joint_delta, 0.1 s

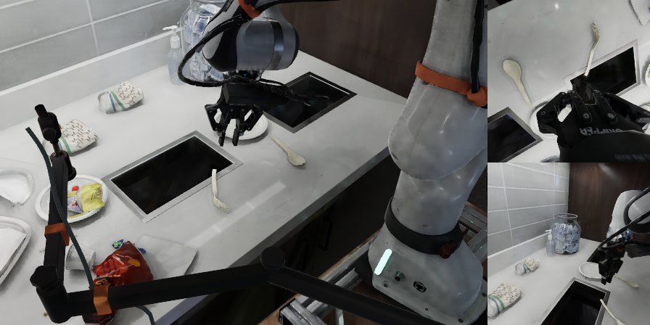R joints 3 6 4 -146 27 153 6, 452 76 72, 1 21 -98, 39 90 20, 30. Camera -218 600 726, 58 -49 -65, -64 -77 1

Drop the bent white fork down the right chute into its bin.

R557473500466353533752499
